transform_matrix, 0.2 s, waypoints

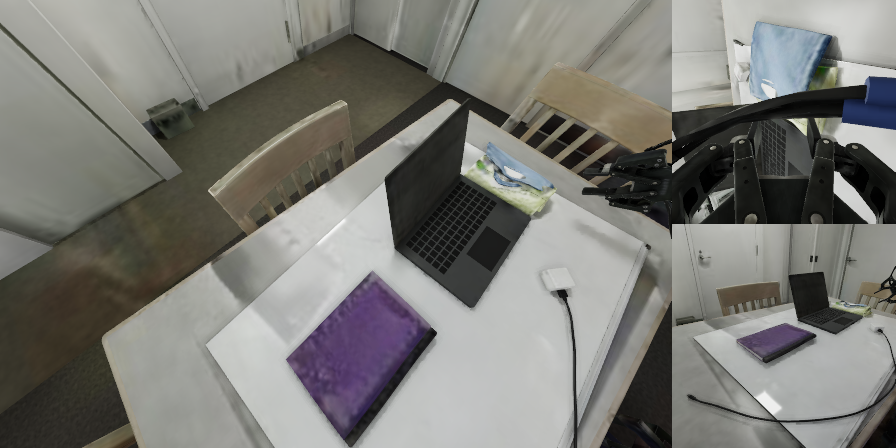R 522 -456 117, 77 11 -63, -63 -8 -78, 50. Camera 655 194 544, 34 -29 -89, -65 -76 0
matrix: 0.138 -0.625 0.768 0.522 -0.990 -0.081 0.112 -0.456 -0.008 -0.776 -0.630 0.117; gripper: 0.050

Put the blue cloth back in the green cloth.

matrix: 0.127 -0.640 0.757 0.513 -0.992 -0.085 0.094 -0.450 0.004 -0.763 -0.646 0.122
